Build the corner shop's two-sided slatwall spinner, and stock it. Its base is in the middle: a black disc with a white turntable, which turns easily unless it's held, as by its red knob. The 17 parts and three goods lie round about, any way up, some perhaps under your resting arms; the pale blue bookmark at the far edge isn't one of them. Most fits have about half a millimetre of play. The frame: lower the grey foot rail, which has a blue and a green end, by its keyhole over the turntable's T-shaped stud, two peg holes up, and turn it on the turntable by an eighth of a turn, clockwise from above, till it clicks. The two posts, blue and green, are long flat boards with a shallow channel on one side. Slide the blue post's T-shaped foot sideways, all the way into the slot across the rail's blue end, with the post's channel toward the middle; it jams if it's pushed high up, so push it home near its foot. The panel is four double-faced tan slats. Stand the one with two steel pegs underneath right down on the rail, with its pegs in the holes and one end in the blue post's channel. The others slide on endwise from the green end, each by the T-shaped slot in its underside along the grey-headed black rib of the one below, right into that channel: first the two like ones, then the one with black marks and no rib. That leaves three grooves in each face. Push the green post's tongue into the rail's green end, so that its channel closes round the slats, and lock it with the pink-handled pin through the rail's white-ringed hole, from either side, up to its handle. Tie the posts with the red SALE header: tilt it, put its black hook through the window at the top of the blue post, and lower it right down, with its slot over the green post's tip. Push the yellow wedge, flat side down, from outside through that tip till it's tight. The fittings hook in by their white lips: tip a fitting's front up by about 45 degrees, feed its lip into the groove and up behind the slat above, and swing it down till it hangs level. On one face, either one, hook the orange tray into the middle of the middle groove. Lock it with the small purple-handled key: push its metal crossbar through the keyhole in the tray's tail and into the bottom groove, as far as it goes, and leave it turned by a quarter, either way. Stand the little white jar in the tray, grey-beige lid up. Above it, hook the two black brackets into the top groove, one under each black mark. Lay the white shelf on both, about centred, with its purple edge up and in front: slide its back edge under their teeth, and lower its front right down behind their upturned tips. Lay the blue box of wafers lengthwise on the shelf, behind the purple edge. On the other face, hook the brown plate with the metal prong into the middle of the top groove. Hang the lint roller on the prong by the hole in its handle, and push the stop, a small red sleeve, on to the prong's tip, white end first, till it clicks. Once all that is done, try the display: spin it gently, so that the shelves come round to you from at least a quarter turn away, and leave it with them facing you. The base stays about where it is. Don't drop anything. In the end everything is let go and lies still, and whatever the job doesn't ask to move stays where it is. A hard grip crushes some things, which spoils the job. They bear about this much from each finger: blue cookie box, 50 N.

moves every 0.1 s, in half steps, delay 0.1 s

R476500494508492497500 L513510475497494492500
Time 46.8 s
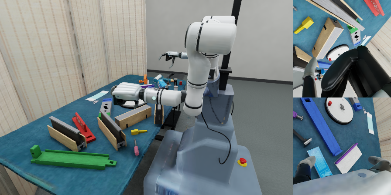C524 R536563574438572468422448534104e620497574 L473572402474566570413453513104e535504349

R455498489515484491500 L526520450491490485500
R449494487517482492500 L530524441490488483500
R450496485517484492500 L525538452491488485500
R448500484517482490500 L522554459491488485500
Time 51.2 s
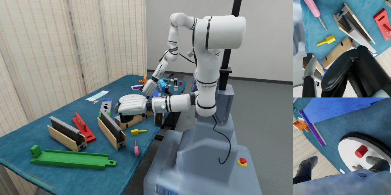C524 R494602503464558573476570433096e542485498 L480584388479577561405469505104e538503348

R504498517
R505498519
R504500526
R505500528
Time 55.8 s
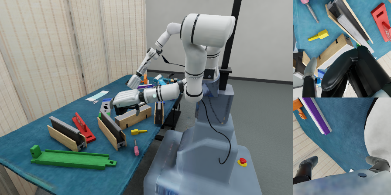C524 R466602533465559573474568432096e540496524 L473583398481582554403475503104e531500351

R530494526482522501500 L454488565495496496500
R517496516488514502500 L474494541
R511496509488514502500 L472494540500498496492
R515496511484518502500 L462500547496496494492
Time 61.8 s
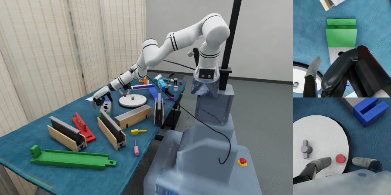C524 R455611520490585449411516543042e543516524 L433606454496597526401500484090e503520419

R499512491
R501508494
R502504496
R500500500498500499462
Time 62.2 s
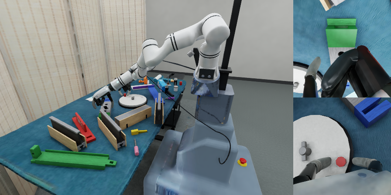C524 R455613519491585449411516542042e544519523 L433606454496597526401500484090e503520419

R500500500498500499462
R499500502500502500488
R500500500500502500488
R500500500498502499487
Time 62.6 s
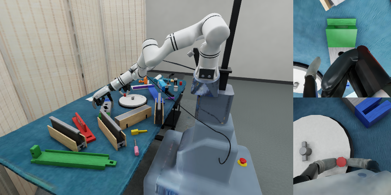C524 R455613519491585449411516542018e544519523 L433606454496597526401500484090e503520419

hold
hold
hold
hold
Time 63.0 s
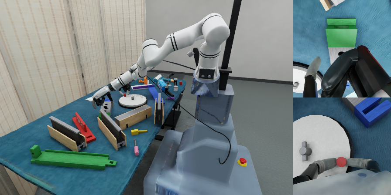C524 R455613519491585449411516542018e544519522 L433606454496597526401500484090e503520420

L498518504
L499530508
L503532512
L501526509
L499522506
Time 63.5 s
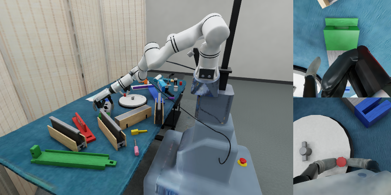C524 R455613519491585449411516542018e544519522 L432611455496597526401500484089e505524423

L499518506
L499514506
L500510504
L500512504
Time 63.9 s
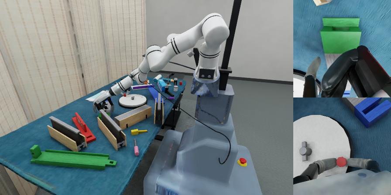C524 R455613519491585449411516542018e544519522 L432614456496596526401500484089e508527426

L500514504
L502514505
L500508504498502499460
L501502503498502499460
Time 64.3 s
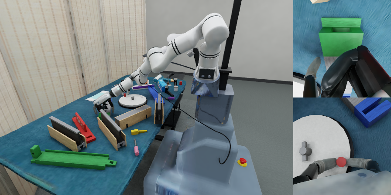C524 R455613519491585449411516542018e544519522 L432616457496597525401500484076e510529428

L501500503500502500460
L499500502500502500460
L498498499500500500460
hold
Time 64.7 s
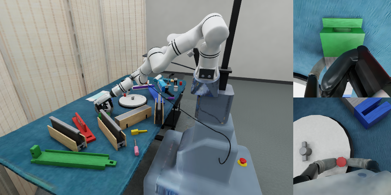C524 R455613519491585449411516542018e544519522 L432617457496597525401500485063e510528428

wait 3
L498476499
L498454499
L495442496
L497444497
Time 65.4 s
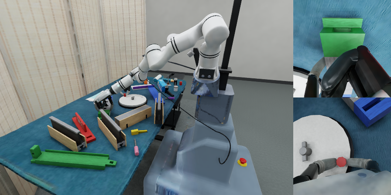C524 R455613519491585449411516542018e544519522 L433611457497597525401500485063e507525425

L498468499
L496488498
hold
hold
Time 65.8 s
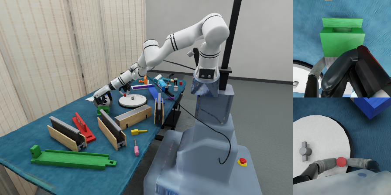C524 R455613519491585449411516542018e544519523 L432606457496597525401500485063e504520421

hold
L508498501502516496490
L519496502501532492490
L521492496499538491490
L522490499501538492490
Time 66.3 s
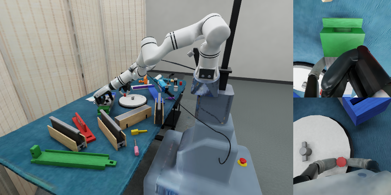C524 R455613519491585448411516542018e544519523 L435605457504597525400504499063e501517414

L525490502502538490490
L528492501502538490490
L530490502502538490490
L532488503502538490490
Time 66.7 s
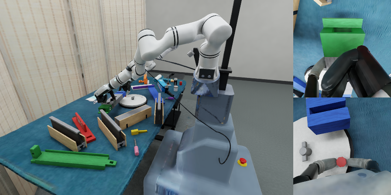C524 R455613519491585448411516542018e544519523 L440603457517596523404511527063e499509402

L533484505502538490490
L535482504501538492490
L541480507504538491490
L546478509504538491490
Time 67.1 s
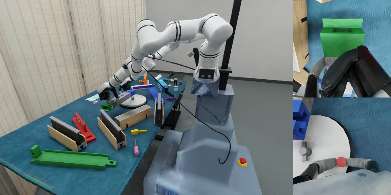C524 R455613519491585448411516542018e544519523 L447600458529594518416516552063e499502394

L553472514504536491490
L559466519503534493490
L543474516502524494490
L540478528503512499490
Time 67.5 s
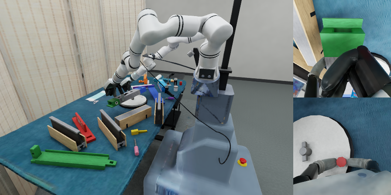C524 R455613519491585448411516542018e544519523 L457594461538592512432519571063e500495390

L547474538
L557468549504502502490
L534478532
L522494540501486507490
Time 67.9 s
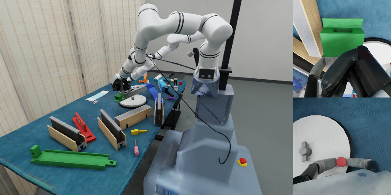C524 R455613519491585448411516542018e544519523 L466589467538592511435517574063e500492391

L521498557502470512490
L530500552503482508490
L518508545501480507490
L500516546500468511490
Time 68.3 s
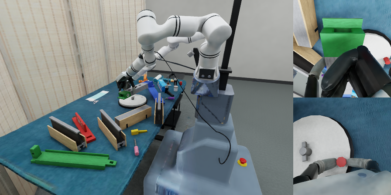C524 R455613519491585448411516542018e544519523 L469589476529594517423512563063e499497399

L508522562502466512490
L505528559501464513490
L500530550499466513490
L500528546498472510490
